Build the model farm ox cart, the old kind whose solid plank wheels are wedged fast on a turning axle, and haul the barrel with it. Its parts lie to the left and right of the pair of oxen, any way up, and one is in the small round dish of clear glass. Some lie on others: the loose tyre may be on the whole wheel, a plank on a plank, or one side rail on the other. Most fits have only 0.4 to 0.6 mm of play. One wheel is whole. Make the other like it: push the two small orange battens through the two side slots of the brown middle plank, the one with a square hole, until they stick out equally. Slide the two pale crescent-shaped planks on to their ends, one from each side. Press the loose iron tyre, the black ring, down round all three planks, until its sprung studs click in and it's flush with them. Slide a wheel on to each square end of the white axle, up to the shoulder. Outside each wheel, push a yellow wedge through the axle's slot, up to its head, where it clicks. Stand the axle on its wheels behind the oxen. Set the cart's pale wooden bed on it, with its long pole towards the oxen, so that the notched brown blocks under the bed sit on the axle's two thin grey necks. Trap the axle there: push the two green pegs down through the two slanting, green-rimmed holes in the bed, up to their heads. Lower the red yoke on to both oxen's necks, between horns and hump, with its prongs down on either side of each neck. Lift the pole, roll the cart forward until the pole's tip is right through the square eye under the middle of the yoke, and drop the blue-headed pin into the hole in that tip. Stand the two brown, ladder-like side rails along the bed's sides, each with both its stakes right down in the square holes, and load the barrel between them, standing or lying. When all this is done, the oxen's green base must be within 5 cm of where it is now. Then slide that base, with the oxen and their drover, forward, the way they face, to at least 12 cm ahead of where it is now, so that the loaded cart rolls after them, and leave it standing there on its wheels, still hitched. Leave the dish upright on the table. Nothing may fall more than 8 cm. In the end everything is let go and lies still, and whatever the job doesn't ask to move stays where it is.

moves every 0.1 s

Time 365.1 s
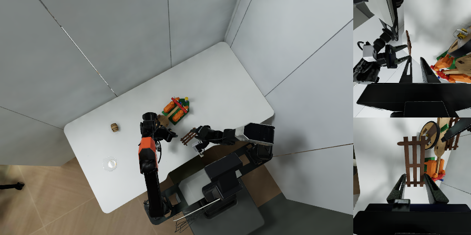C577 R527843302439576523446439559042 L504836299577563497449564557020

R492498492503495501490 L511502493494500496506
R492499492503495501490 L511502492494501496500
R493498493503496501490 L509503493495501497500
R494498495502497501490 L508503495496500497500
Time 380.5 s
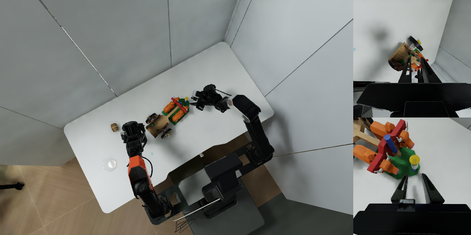C577 R526857355428567520528501596031 L458835310510583555486446583024

R494487501502498503500 L479497498507510514507
R495488500502499503500 L478496499508510514508
R496491500 L477497498507509515505
R497495499 L477498497506508515506
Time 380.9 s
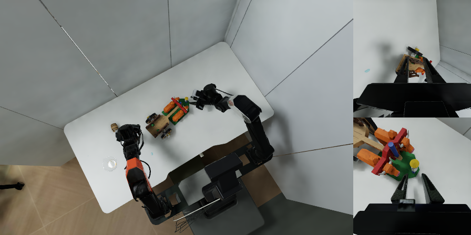C577 R525854356427565521527500596031 L451835309504579561509439578033

R499499499 L477498498506508515500
L477498499506508516506
L477498498505508516500
L478499498504508516506
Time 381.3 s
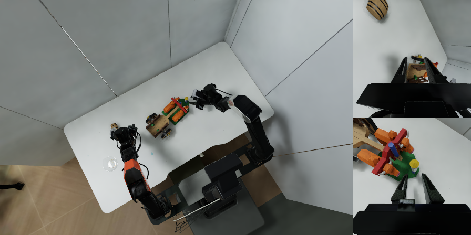C577 R525854356427565521527500596031 L442835309494573568537438569041

L478500498504507517500
L480502498503507517506
L481503498502507517500
L482503498502507517506
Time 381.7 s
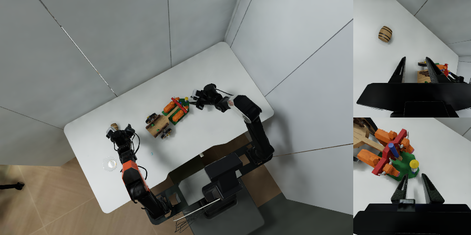C577 R525854356427565521527500596031 L435834309486567573558446561047

L482505498502507517500
L483508498501507517505
L484509498500506517500
L479516498499506517500
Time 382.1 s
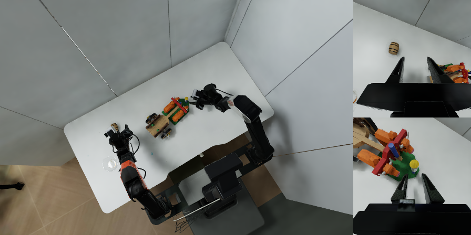C577 R525853356427565521527500596031 L428835309477560577576463552053

L474522498499506517500
L474532496498504514500
L478539495498503511500
L483539496497503509500
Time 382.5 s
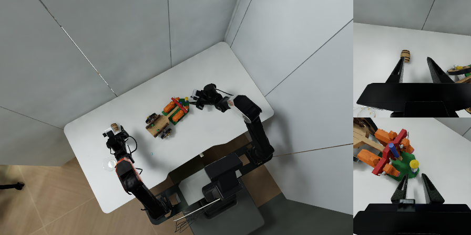C577 R525853356427565521527500596031 L418844310469553579588484545053

L490529496497501505500
L493524497498501504500
L494521498498502505500
L493520498499501505500
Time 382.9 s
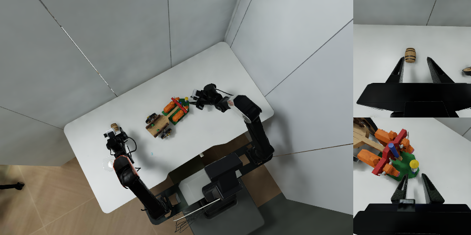C577 R525853356427565521527500596031 L415851309467551579590492543053

L495520497498501504500
L496517498498501503500
L496513498
L496511498499500502500
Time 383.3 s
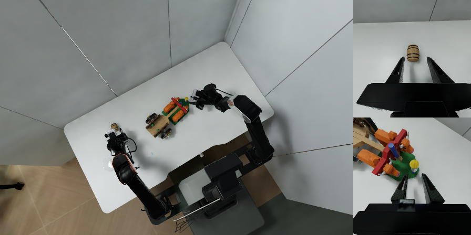C577 R525853356427565521527500596031 L414856309466551579591496542053

L496510499499500503500
L497510499499500503500
L498509498
L499506498
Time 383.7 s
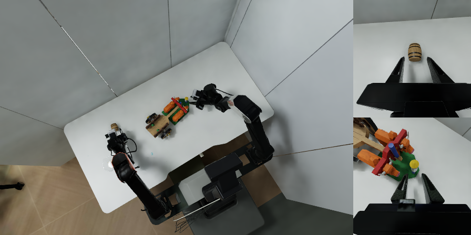C577 R525853356427565521527500596031 L413859309464550579591499541053

L499504499
hold
hold
hold
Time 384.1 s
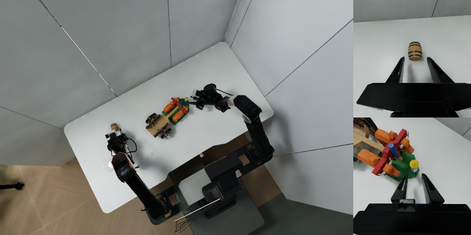C577 R525853356427565521527500596031 L413859309464550579591499541053

hold
L497503505
L496506510500501501500
L496508511
L498508509
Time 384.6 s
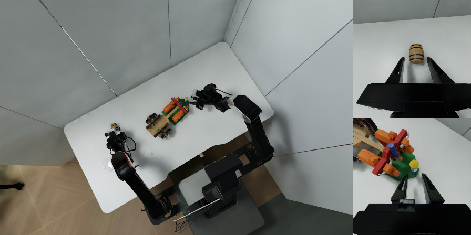C577 R525853356427565521527500596031 L411861311464550579591500541053

L499507508
L500504506
L500504505
L500504506
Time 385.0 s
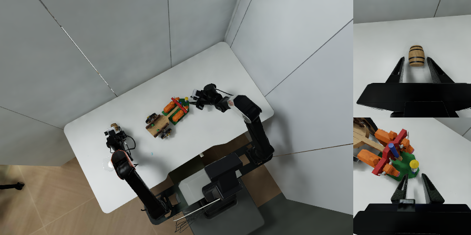C577 R525853356427565521527500596031 L410862313464550579591500541053

L499505507
L500505507
L500504504500500499460
L502503502500500499460
